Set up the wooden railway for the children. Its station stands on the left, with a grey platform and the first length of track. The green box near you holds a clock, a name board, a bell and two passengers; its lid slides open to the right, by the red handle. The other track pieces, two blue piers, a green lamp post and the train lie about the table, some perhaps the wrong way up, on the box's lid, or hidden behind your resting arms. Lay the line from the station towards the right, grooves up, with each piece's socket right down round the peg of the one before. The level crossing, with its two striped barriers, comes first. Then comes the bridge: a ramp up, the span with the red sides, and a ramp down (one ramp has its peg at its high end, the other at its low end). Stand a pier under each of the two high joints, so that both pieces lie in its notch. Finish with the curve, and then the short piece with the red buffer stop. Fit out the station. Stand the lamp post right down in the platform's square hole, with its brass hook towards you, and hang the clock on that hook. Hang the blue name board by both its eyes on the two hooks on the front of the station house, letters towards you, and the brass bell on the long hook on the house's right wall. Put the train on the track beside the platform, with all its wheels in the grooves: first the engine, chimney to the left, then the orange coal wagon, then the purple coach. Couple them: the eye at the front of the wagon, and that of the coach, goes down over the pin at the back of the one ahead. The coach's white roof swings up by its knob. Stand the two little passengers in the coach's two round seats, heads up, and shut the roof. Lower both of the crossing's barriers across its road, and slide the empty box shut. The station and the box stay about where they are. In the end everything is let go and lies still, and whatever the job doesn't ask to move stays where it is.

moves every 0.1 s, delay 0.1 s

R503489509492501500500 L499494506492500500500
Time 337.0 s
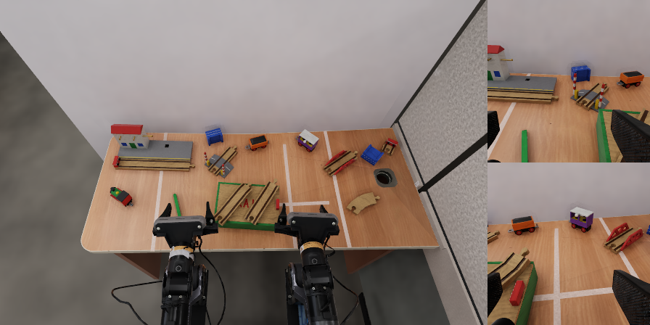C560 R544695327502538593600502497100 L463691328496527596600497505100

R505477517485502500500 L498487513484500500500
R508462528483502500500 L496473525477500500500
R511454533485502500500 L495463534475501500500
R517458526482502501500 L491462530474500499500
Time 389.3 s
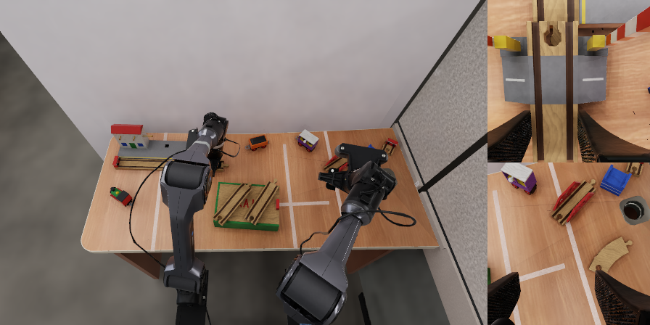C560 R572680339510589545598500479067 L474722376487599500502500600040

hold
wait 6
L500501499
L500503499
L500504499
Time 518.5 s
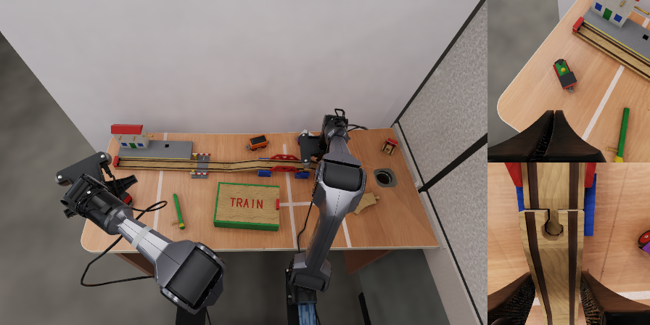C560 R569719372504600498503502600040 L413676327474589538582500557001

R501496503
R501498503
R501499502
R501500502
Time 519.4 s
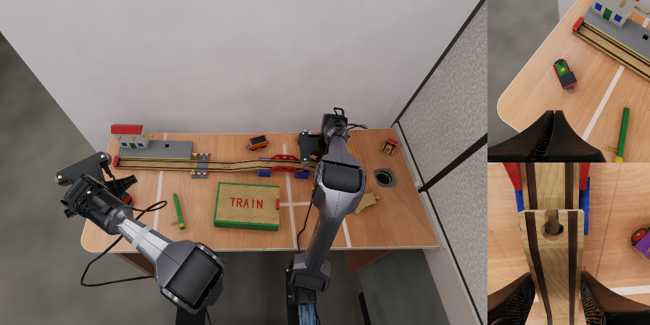C560 R569717373506600500504500600040 L413676327474589538582500557001

R502497498499501496490
R502501497498500497490
R502504497
R501506497
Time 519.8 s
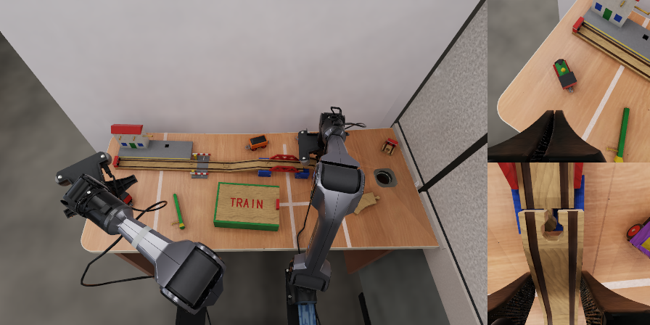C560 R569715373509600500506499600040 L413676327474589538582500557001

R501506496
R501506497
R501506496
R501506496
R501506496
R501506496
R500506496
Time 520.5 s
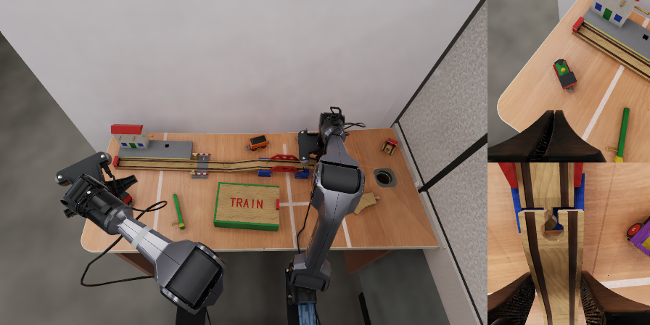C560 R569715373510599500506499600040 L413676327474589538582500557001

R500505497
R500503498
hold
hold
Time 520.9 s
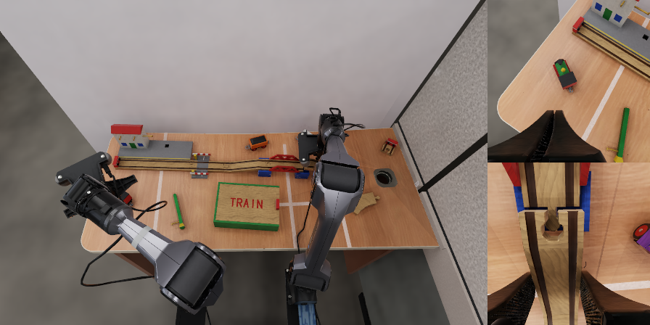C560 R569717372510599499505501600040 L413676327474589538582500557001

hold
R500497499
R501493498
R501496498
R501499499
R500501499
R500502499
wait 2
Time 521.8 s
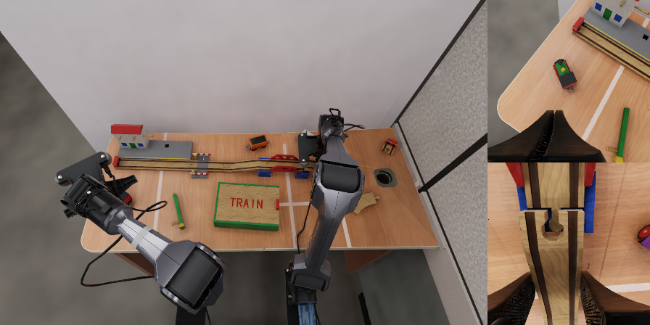C560 R569717372510599497505502600040 L413676327474589538582500557001

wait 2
R500495501
R499491502
R499494502
R500496503
R500499502
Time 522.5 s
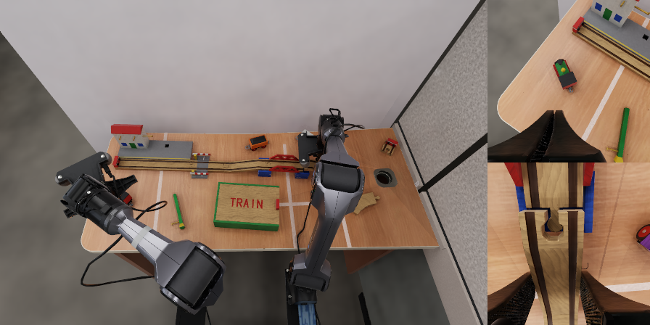C560 R569717372510599498505501600040 L413676327474589538582500557001

R500501502
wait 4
R500502500
R500503500
R500505500
R500506500
R500505499
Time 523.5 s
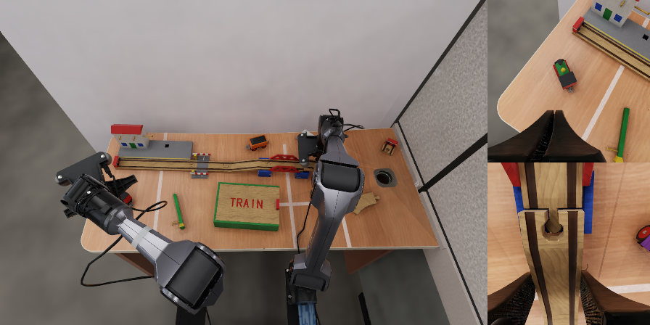C560 R569718372510599498505501600040 L413676327474589538582500557001

R500503499
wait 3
R500502499
R500504500
R500506500
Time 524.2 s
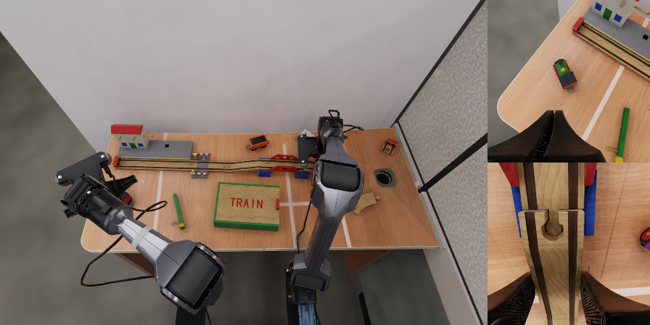C560 R569719372510599498505501600040 L413676327474589538582500557001

R500507500
R500505500
R500503500
hold
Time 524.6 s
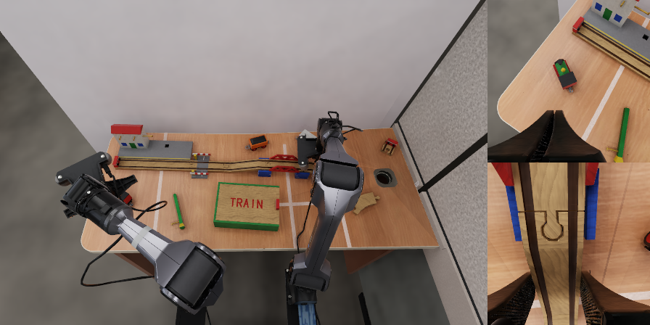C560 R569721372510599498505501600040 L413676327474589538582500557001

hold
R500501500500500500514
R500501500500500500513
R500500500500500500509
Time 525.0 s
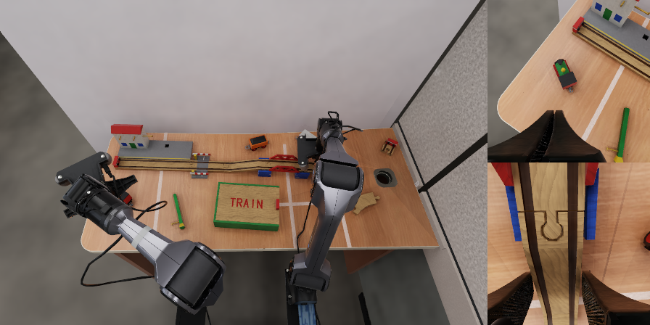C560 R569721372510599498505501600047 L413676327474589538582500557001

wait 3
R499490500
R498480500
R497470501
R496462501
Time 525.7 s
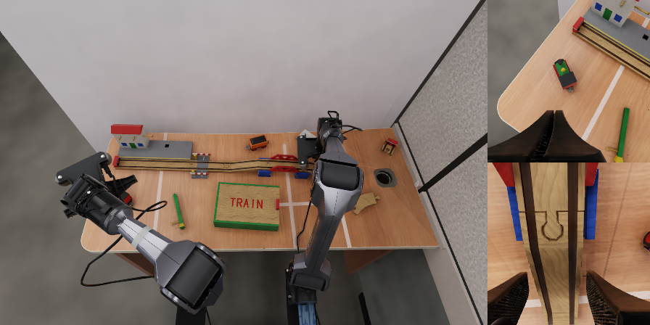C560 R569720372510599497505502600051 L413676327474589538582500557001

R501469497504511501500
R505480491506521502500
R509489486509532503500
R513494482510538504500
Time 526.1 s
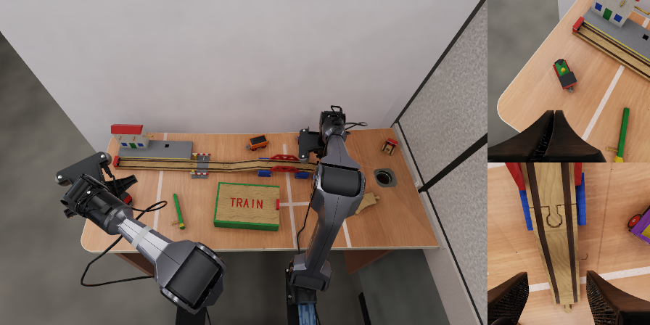C560 R569712370510599499517499598051 L413676327474589538582500557001

R514495483512541504500
R514494484513542504500
R514493484513542503500
R514493485513542503500
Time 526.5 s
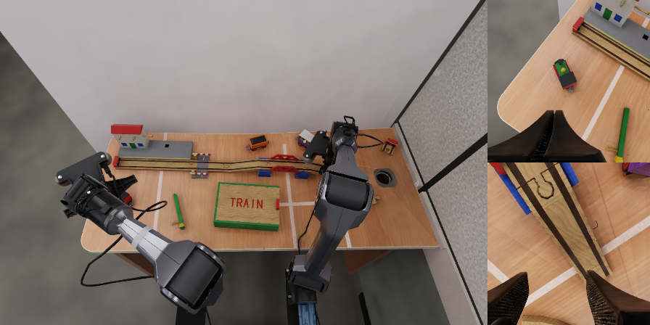C560 R574712363508600504558492581051 L413676327474589538582500557001

R514493485513543503515
R515494485513543504515
R515494485513542504507
R515494484513542503500
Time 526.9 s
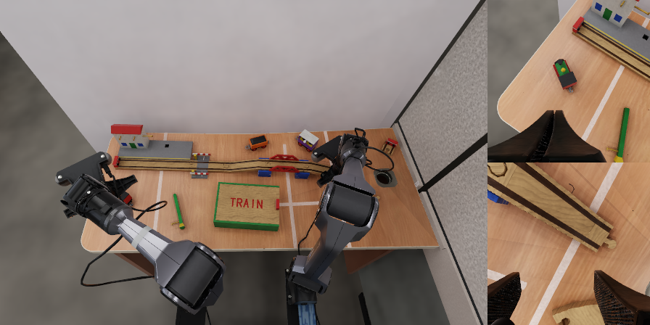C560 R578712356510599511589486544065 L413676327474589538582500557001

R515493484512542503500
R516493484513543503500
R517493484513542502500
R517493484513542502500
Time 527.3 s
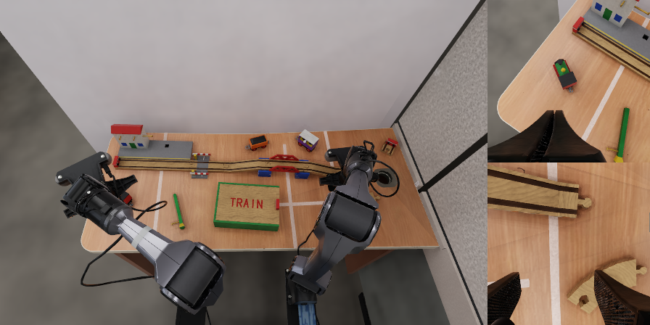C560 R583712350513598516599487498066 L413676327474589538582500557001

R517493485512542502500
R518494484512542502500
R519494483512542502500
R519494482512542501500
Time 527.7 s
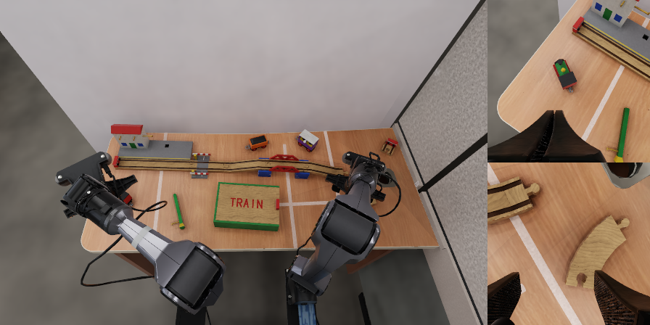C560 R587711344519596519587492451066 L413676327474589538582500557001

R518499486511536501500
R518504490510531500500
R513503496507518499500
R508500500504509499500
